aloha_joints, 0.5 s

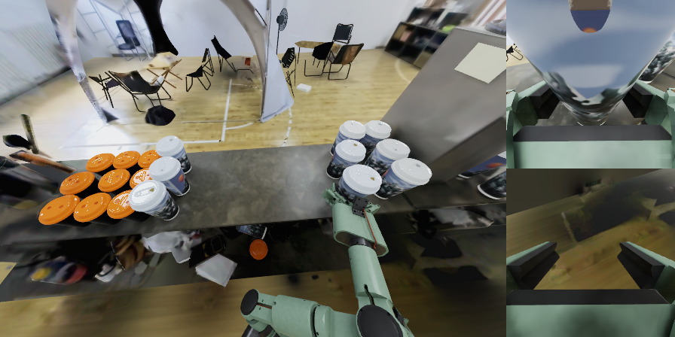R joints 111 -85 -75 -42 22 19 -14, 719 -434 -728, 72 -1 -70, -2 -100 0, 75. L joints 2 95 -64 -72 4 93 -41, 866 162 69, 94 -2 -35, -3 -100 -1, 67. Torso joints 354. Base. Camera 548 355 483, 56 24 -79, 37 -93 -1
[0.044, 1.658, -1.109, -1.249, 0.069, 1.624, -0.707, 0.88, 1.941, -1.489, -1.314, -0.739, 0.380, 0.338, -0.242, 1.00, 0.354, 0.000, 0.000, 0.000]

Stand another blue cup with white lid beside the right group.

[0.051, 1.697, -1.136, -1.235, 0.086, 1.587, -0.684, 0.85, 1.941, -1.489, -1.314, -0.739, 0.380, 0.338, -0.242, 1.00, 0.354, 0.000, 0.000, -0.004]
